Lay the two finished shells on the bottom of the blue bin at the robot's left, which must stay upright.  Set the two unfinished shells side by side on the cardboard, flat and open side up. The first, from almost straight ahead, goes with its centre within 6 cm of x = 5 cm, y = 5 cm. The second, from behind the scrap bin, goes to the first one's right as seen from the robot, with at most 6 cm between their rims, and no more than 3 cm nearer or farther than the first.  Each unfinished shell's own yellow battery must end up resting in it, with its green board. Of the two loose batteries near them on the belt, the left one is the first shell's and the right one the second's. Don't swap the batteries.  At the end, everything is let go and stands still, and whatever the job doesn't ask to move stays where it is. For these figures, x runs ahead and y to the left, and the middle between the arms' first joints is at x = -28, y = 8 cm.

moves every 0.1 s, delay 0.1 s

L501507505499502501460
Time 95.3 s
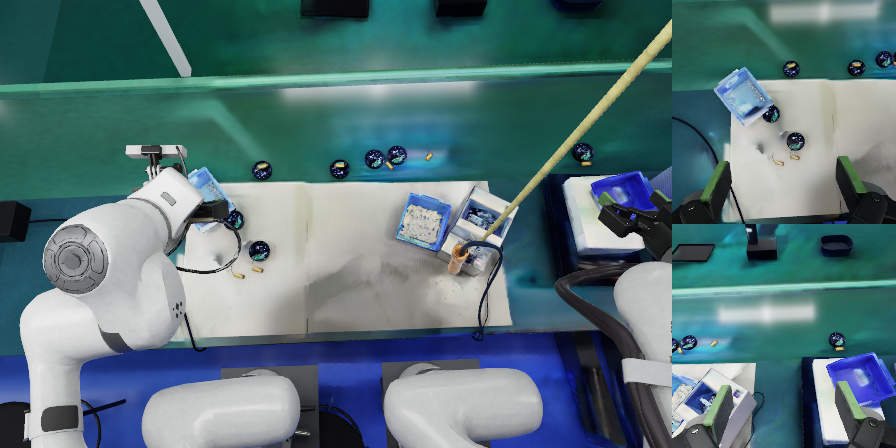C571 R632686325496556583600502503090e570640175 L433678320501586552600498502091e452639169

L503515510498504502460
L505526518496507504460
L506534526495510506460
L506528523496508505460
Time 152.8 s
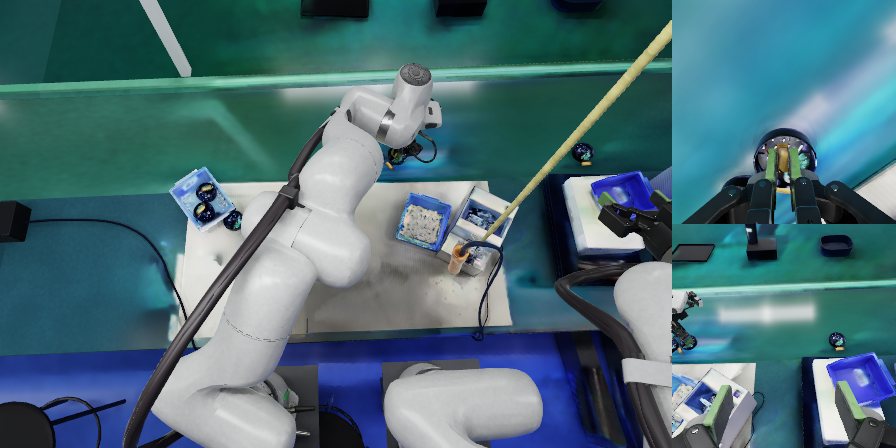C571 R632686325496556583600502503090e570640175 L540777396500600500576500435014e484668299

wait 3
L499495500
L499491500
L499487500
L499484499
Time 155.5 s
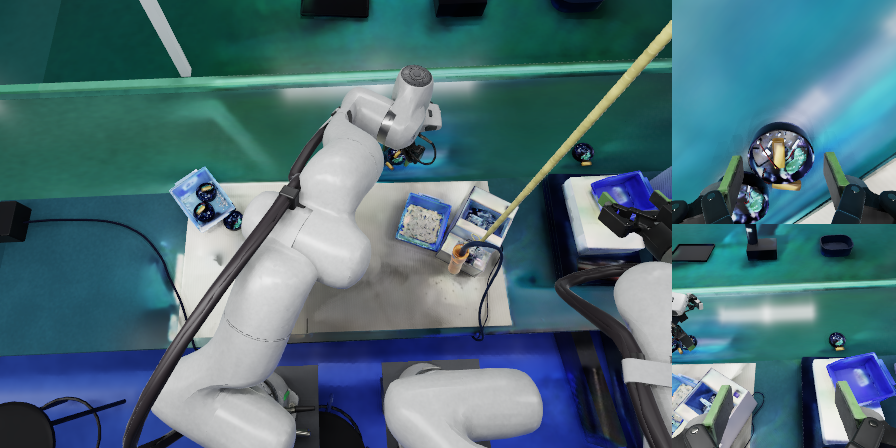C571 R632686325496556583600502503090e570640175 L540778394499600498576499435073e484668299

L503507506503499499500
L503506506503499498500
L503506506503499498500
L502506504
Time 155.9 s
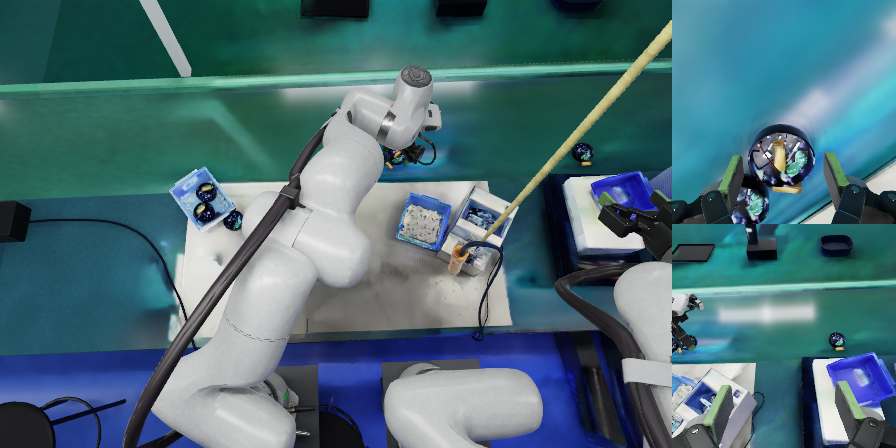C571 R632686325496556583600502503090e570640175 L540779395500600499576500435073e484668299

L501505502
L500503501
hold
hold
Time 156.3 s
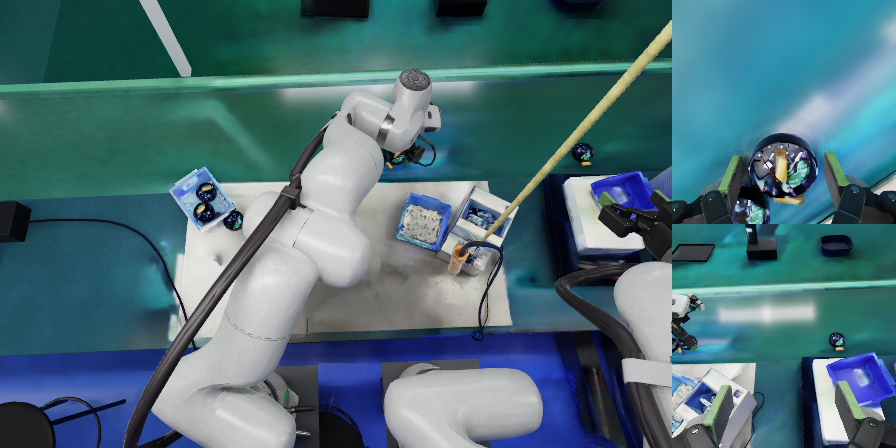C571 R632686325496556583600502503090e570640175 L541780395500600500576500435073e485669299

hold
hold
hold
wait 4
L500498499499500500460
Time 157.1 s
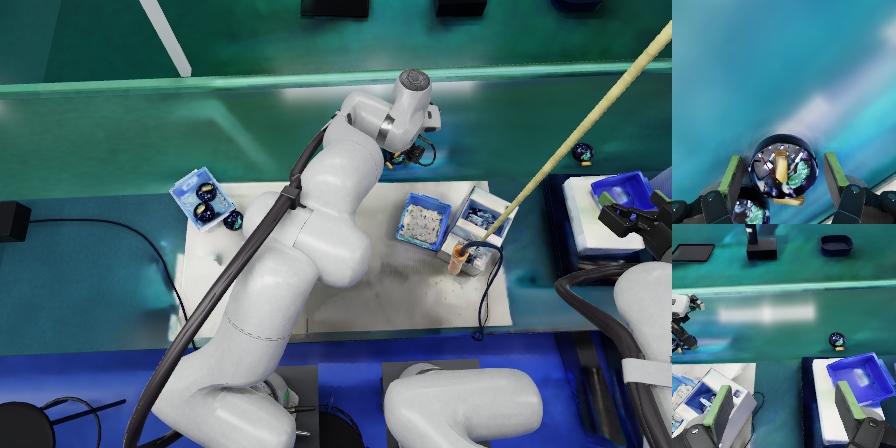C571 R632686325496556583600502503090e570640175 L541780396500600500577500436073e485669299

L500498499499500500460
L500498499499500500460
L500498499499500500460
L500499499499500501460
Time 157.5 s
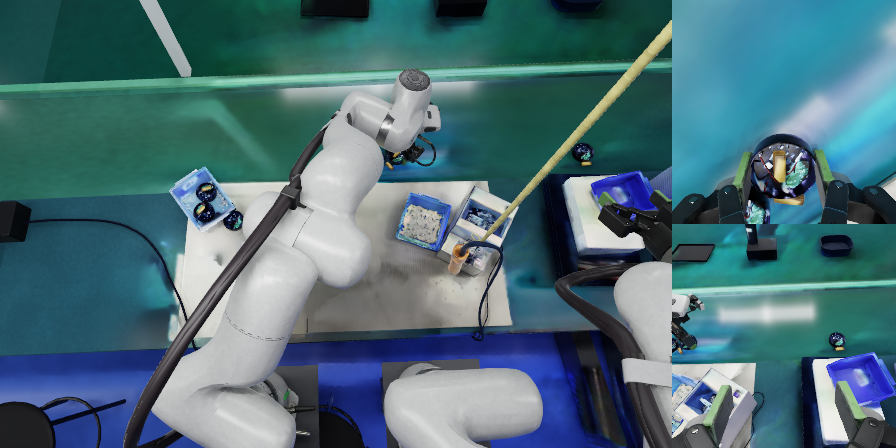C571 R632686325496556583600502503090e570640175 L540780396500600500577500436057e485669299

L500499499499501500460
L500499499499501501460
hold
hold
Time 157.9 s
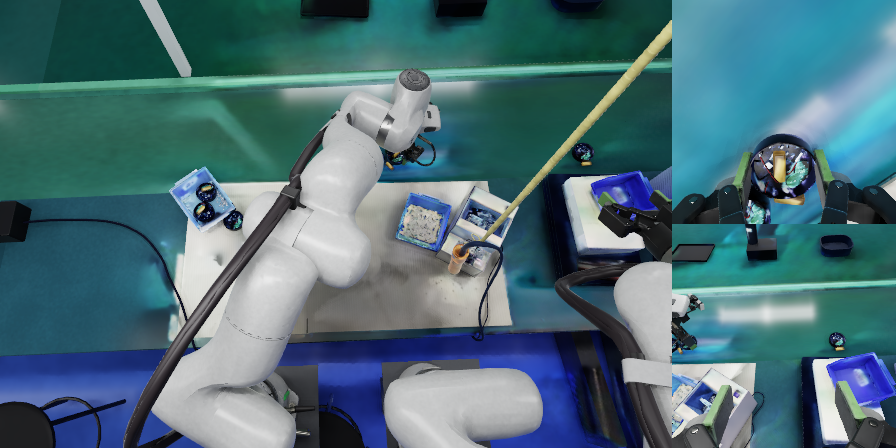C571 R632686325496556583600502503090e570640175 L540780396500600500577500436057e484669299

hold
hold
L501492500
L502484500
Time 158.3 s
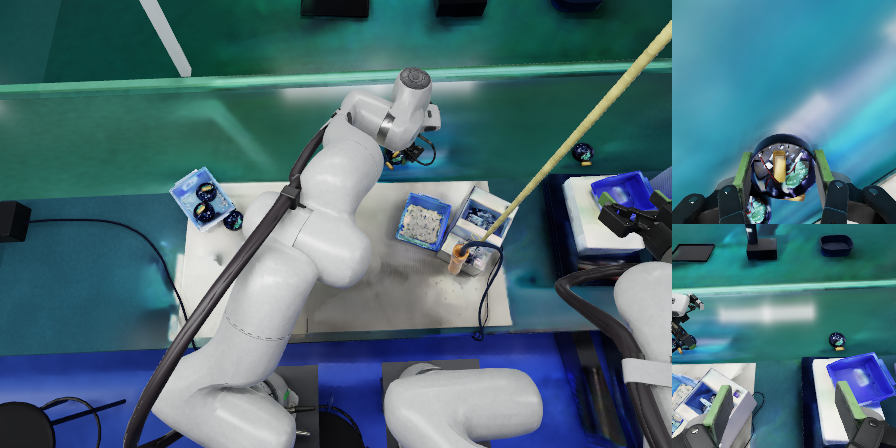C571 R632686325496556583600502503090e570640175 L540779395500600500576500435057e484668299

L499473493500499499490
L495464487500497499490
L488469472500494500490
L481477458499491500490
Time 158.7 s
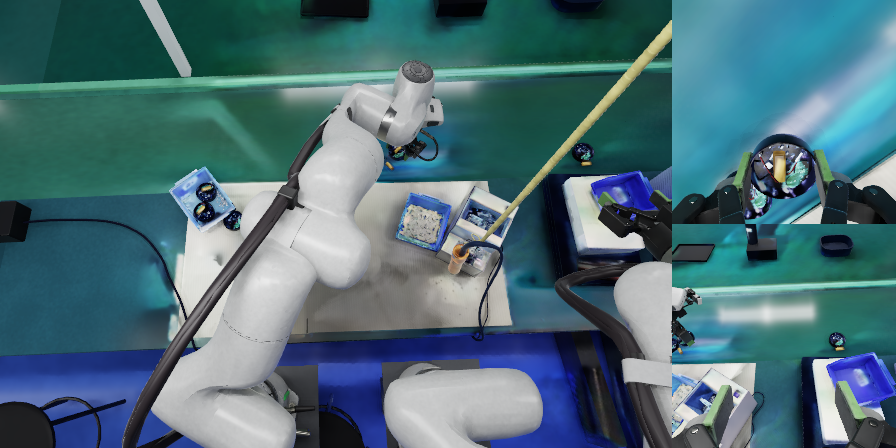C571 R632686325496556583600502503090e570640175 L541773396500600501577500436057e484665298

L478487452499490500490
L477494448500489499490
L476498445501488499490
L476499444501487498490
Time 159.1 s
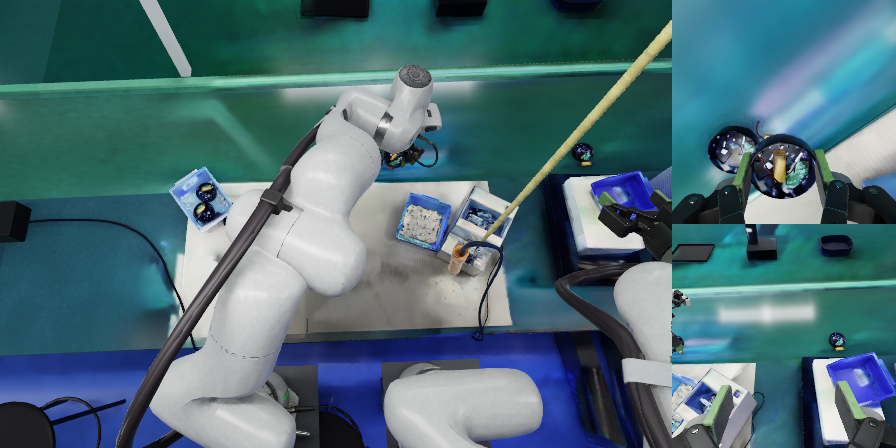C571 R632686325496556583600502503090e570640175 L536769384498600498582501443057e481651292

L475498443502487498490
L474497443502486498490
L473496444502486498490
L473495445502486498490
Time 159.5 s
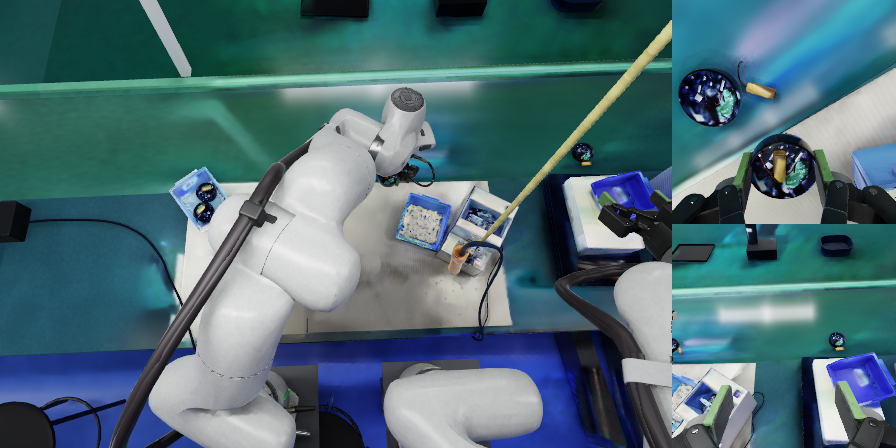C571 R632686325496556583600502503090e570640175 L531769371498600498587500451057e479642286

L472495446503486498490
L473495448503486498490
L474495447503486498490
L476496447503486498490
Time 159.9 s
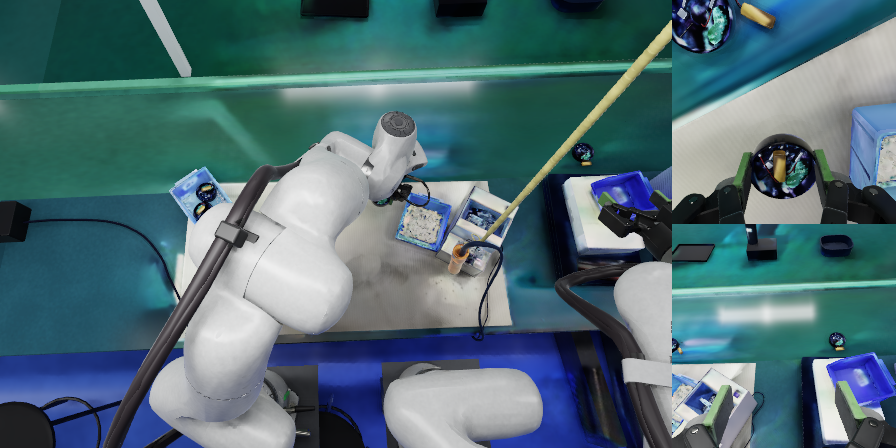C571 R632686325496556583600502503090e570640175 L525769355498600497592501462057e475633278

L478496448503485498490
L480496448503485497490
L482496447504485497490
L484496449504486497490
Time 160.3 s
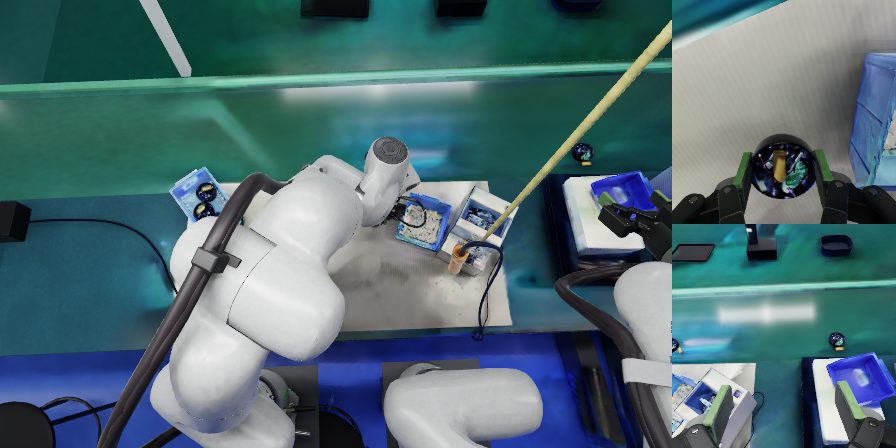C571 R632686325496556583600502503090e570640175 L521770342497600497596502471057e473627271

L486496452504486497490
L488496457503487497490
L490496463503489497490
L493496474503491497490
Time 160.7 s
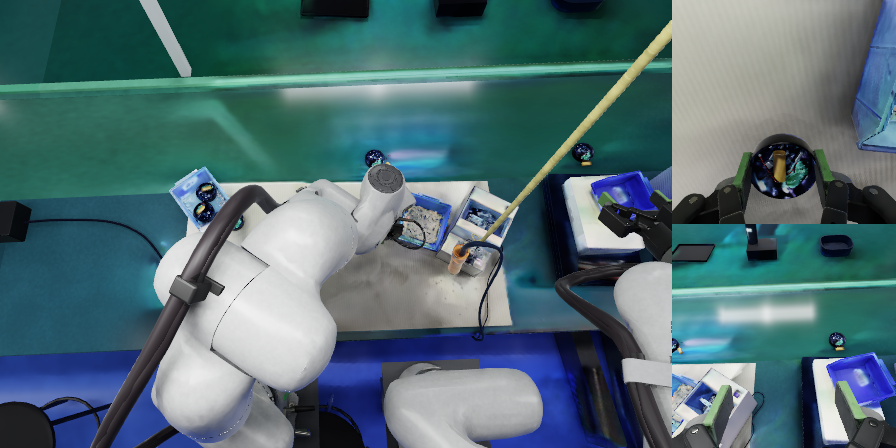C571 R632686325496556583600502503090e570640175 L518770327497600497598502482057e471622264

L495496479503492497490
L497496483503492497490
L498497484503493497490
L498497486503493497490
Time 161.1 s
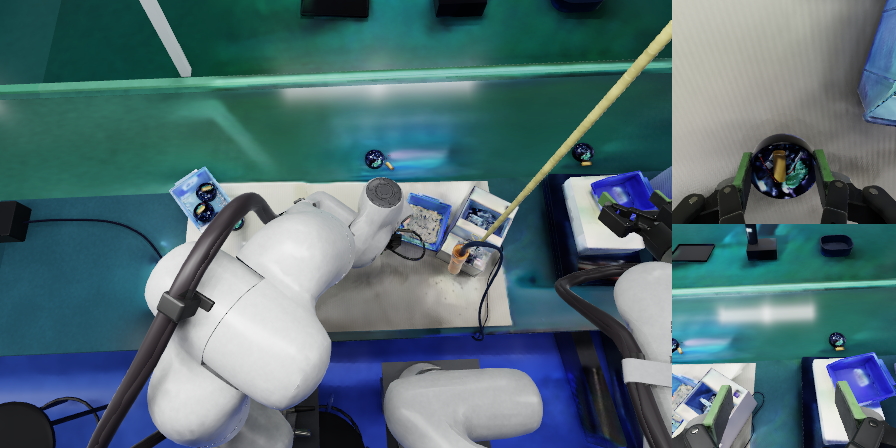C571 R632686325496556583600502503090e570640175 L517770322497600497599502486057e470621260

L498497488504494497490
L499497492504495497490
L499496492503495497490
L499496492503495497490
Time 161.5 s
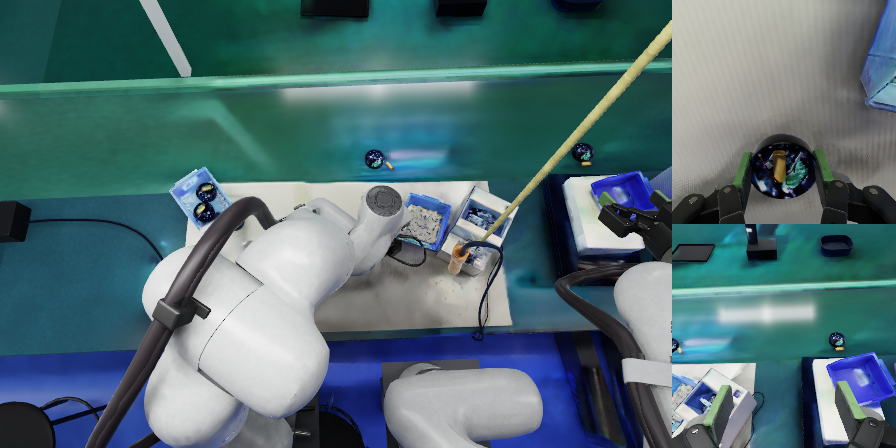C571 R632686325496556583600502503090e570640175 L517771319497600497599503489057e470620259

L499497492503495497490
L499497494503495497490
L499497496503496497490
L500496498503496497490
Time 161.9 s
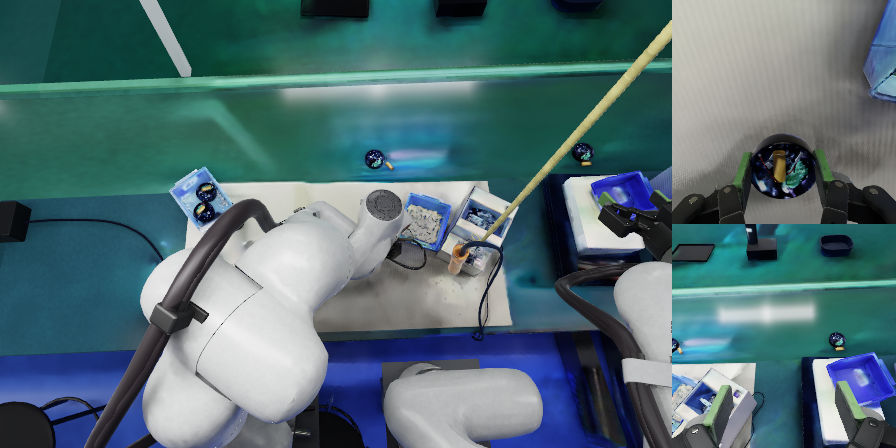C571 R632686325496556583600502503090e570640175 L517771317497600497600503491057e469619258

L500496499503497496490
L500496499503497496490
L500496499503497496490
L499497499503498497490
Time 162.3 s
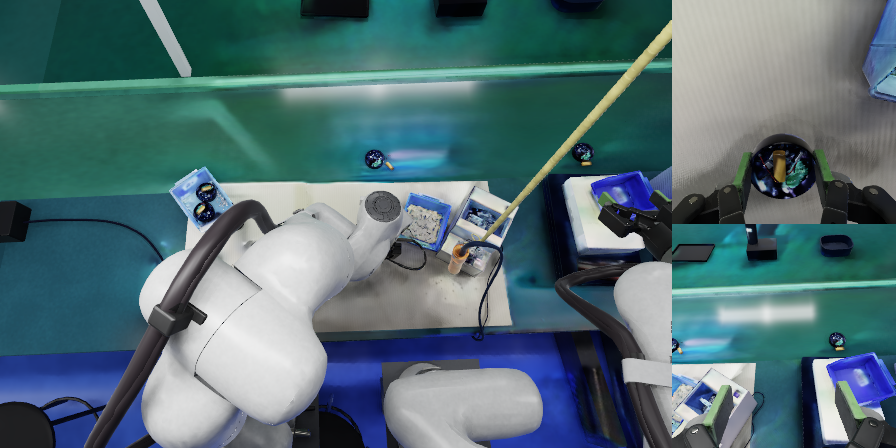C571 R632686325496556583600502503090e570640175 L517771316499600498600501492057e469619257

L499497499
L500498500
hold
hold
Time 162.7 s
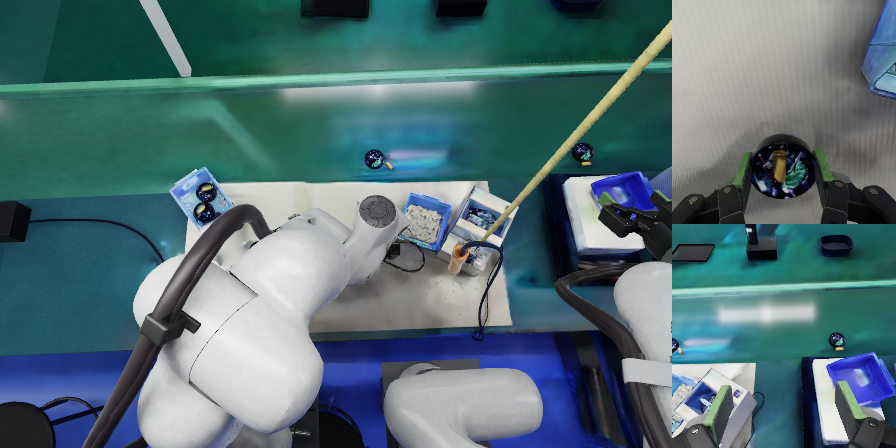C571 R632686325496556583600502503090e570640175 L516770316500600500600500493057e468618256

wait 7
L501507501
L501513501
L501518501
L501520501
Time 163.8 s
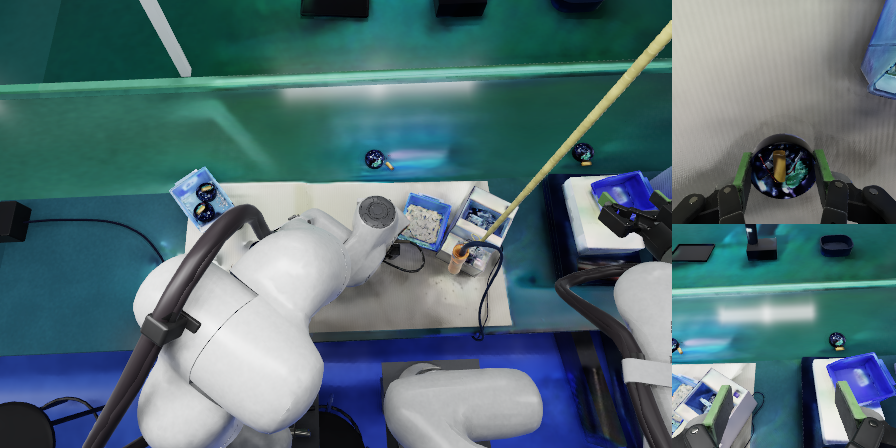C571 R632686325496556583600502503090e570640175 L517771316501600501600500493057e469619257

L501519501
L502514502
L502512502
L503511503
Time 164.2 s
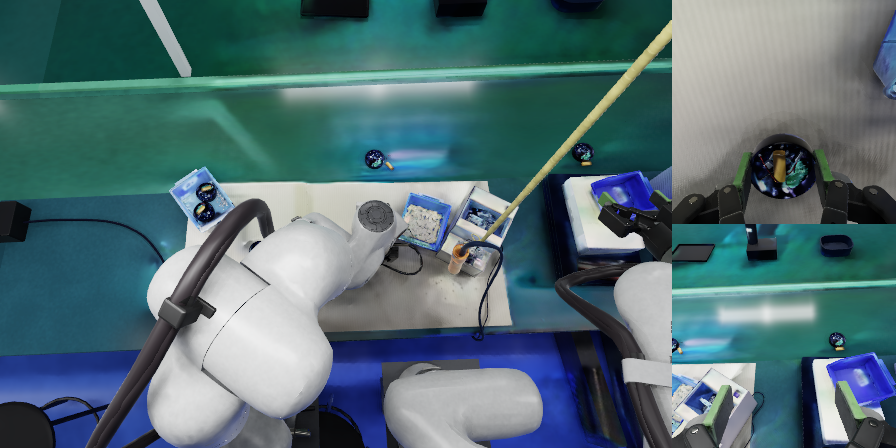C571 R632686325496556583600502503090e570640175 L516775315500600500600500494057e471620259

L503510503
L503510503
L503510504
L503508504
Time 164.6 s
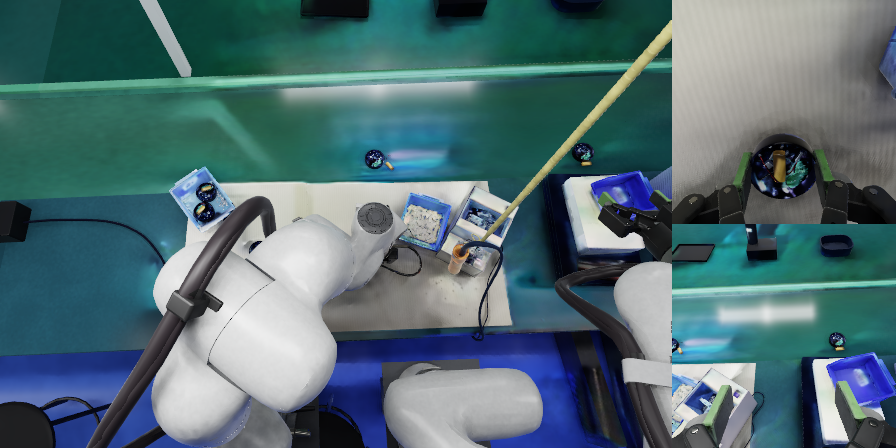C571 R632686325496556583600502503090e570640175 L516777315500600500600500494057e472621261

L503506504
L503504504
L503503504
L503503503
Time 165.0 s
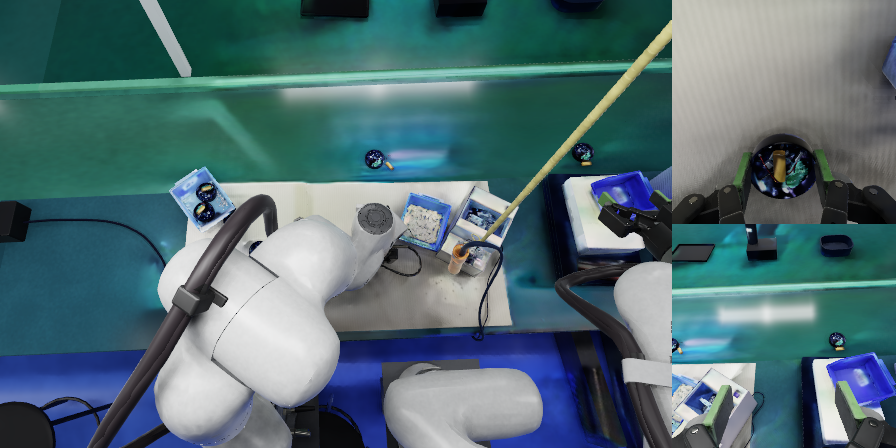C571 R632686325496556583600502503090e570640175 L516778316500600500600500494057e473622262

L502502502
hold
hold
hold
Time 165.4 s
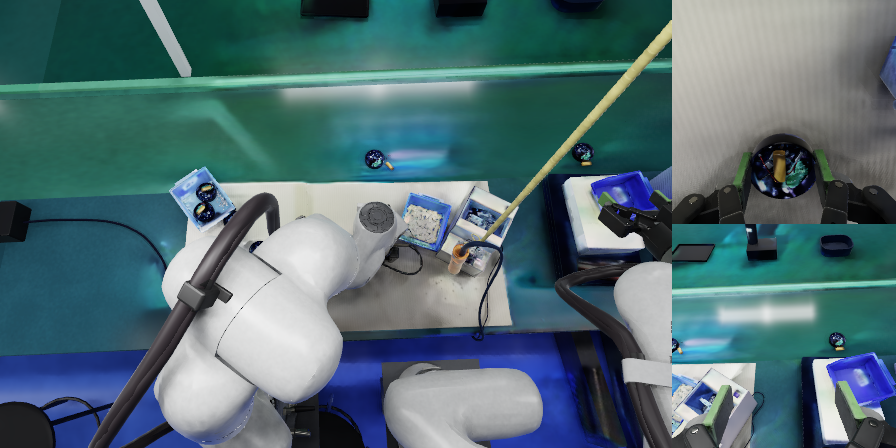C571 R632686325496556583600502503090e570640175 L517779316500600500600500494057e473623262

hold
hold
L499499499500500501516
L499499499500500501516
L499499499500500500516
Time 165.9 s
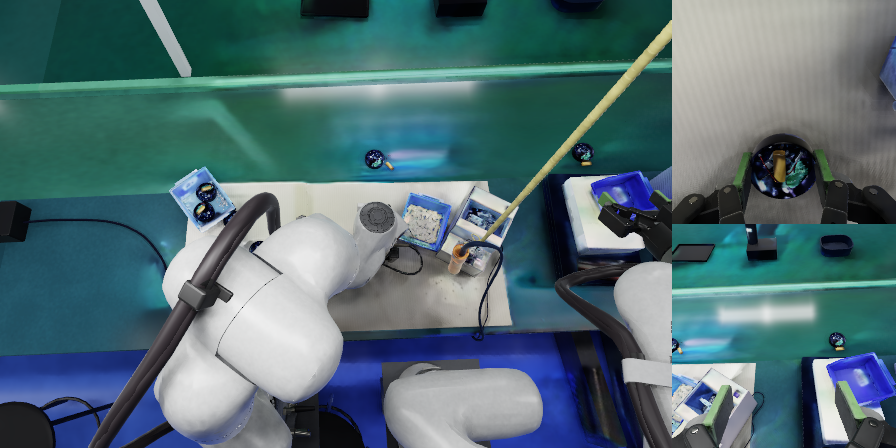C571 R632686325496556583600502503090e570640175 L517779316500600500600500493060e474623263

L499499500500500500509
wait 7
L500490499
L500481499
L500466500
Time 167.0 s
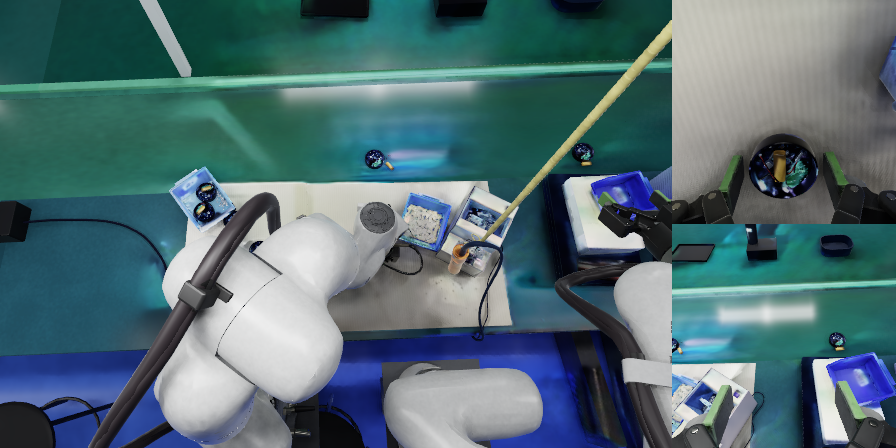C571 R632686325496556583600502503090e570640175 L517778317500600501600500494073e473622262

L499453500499499501500
L501442510499496501460
L504436520499493501460
L507448532499489501460
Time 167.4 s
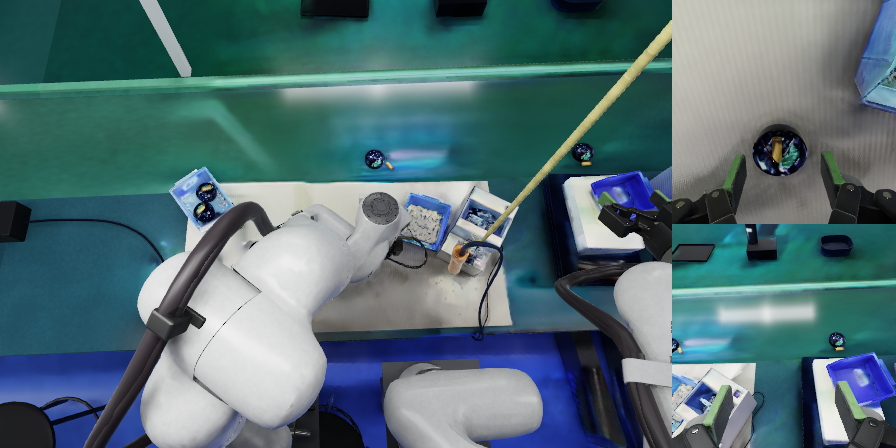C571 R632686325496556583600502503090e570640175 L518767319500600501600500495064e469619256

L509464538498487501468
L510480542498486501478
L508493532497490501489
L510502534497489501500
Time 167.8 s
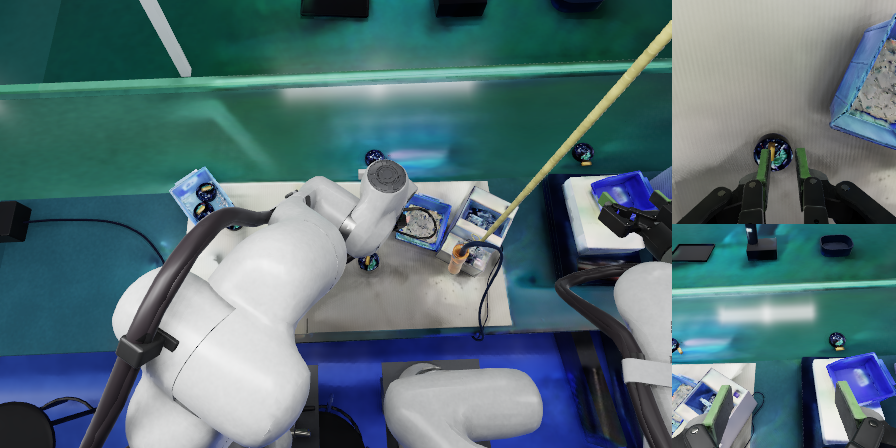C571 R632686325496556583600502503090e570640175 L520754330501600503600499506026e465617253

L512507538497488501500
L514508544497486501500
L512508537496489501500
L513508539496489501500
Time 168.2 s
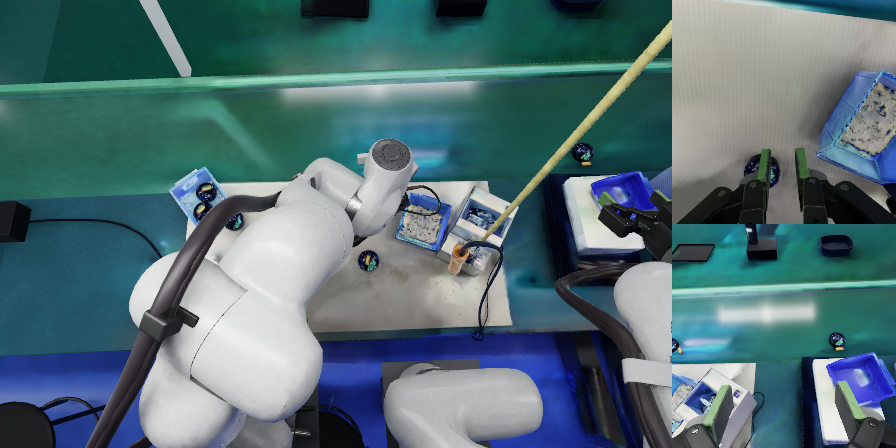C571 R632686325496556583600502503090e570640175 L523753340500600503599499517026e468619258

L514508541496488501500
L516507546497486500500
L514507537497489500500
L514508538497489500500
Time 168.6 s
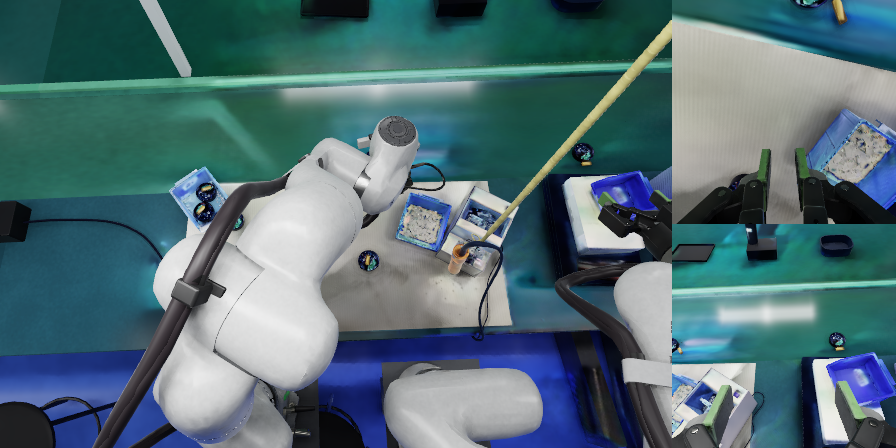C571 R632686325496556583600502503090e570640175 L526753353500600503596499528026e473624266

L514508540496488500500
L516507546496486500500
L513507538497489500500
L514509540497488500500
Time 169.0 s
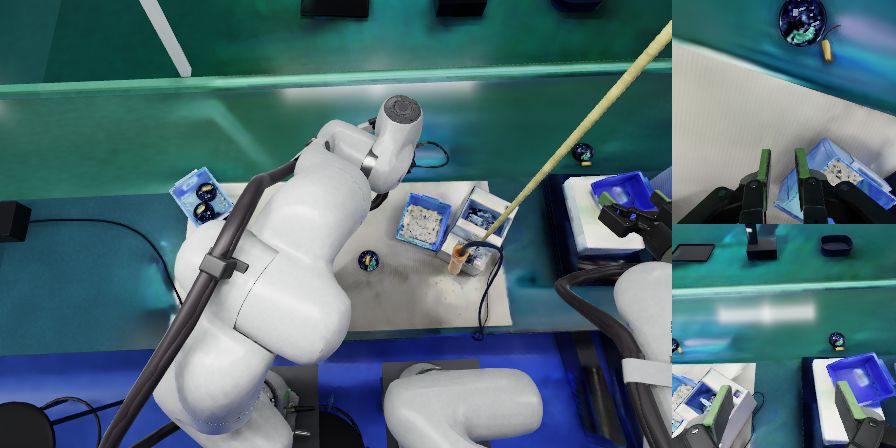C571 R632686325496556583600502503090e570640175 L529753364500600503592499539026e476629272

L515510541497488500500
L516510547496486500500
L513510538496489500500
L513518536497490500500
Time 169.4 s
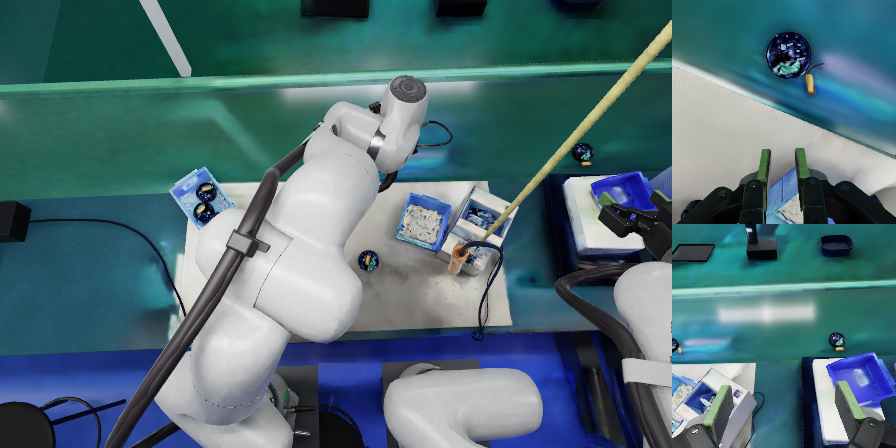C571 R632686325496556583600502503090e570640175 L532753375499600503587499548026e480635278

L512525532497491500500
L511527530497491499500
L509524524497493499500
L506524518497494499500
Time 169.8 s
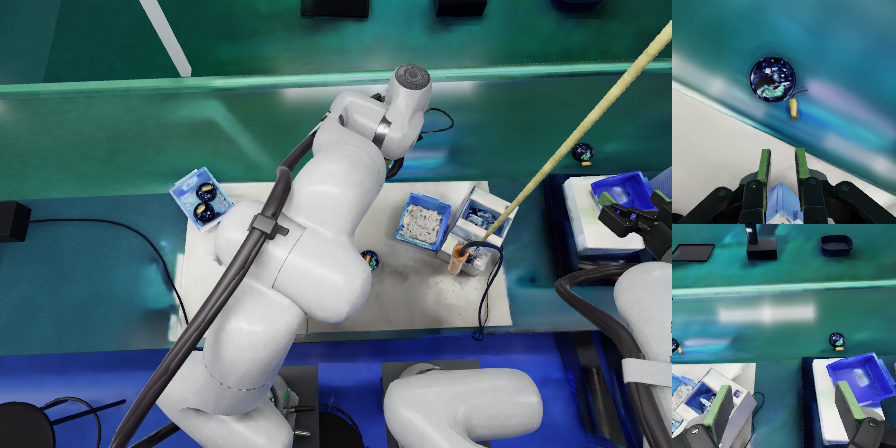C571 R632686325496556583600502503090e570640175 L534758383499600503584499555026e483642284

L504523512496496499500
L503522508496496499500
L502520506497497499500
L502519505497497499500
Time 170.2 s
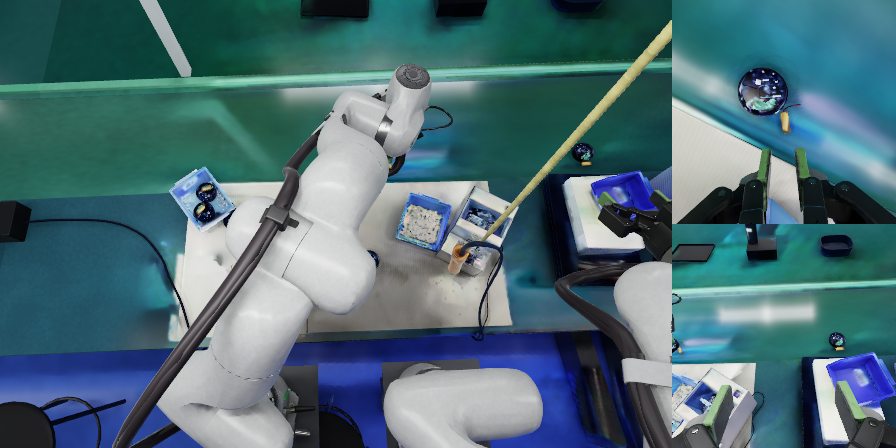C571 R632686325496556583600502503090e570640175 L535762386499600503583499556026e485647287

L502515504497498499500
L502515504497498499500
L501515504497498499500
L501516503497498499500
